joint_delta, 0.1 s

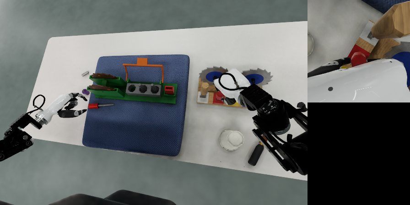R joints 47 -40 20 82 -114 17 1, 434 -217 85, -12 24 -96, 87 49 2, 25, tips -36 122 221, -31 164 205, -40 120 159, -60 125 150, -80 130 142. L joints -36 67 6 -86 58 25 -21, 348 322 74, 17 -81 -56, 98 19 4, 35, tips 36 119 224, 31 171 208, 41 123 159, 61 128 151, 82 135 145. Camera 228 -136 745, 22 23 -95, 14 -97 -20

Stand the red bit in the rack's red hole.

R499499500500500499502520t500496501i501506500 L500500500500500500500505t500500500i500500500
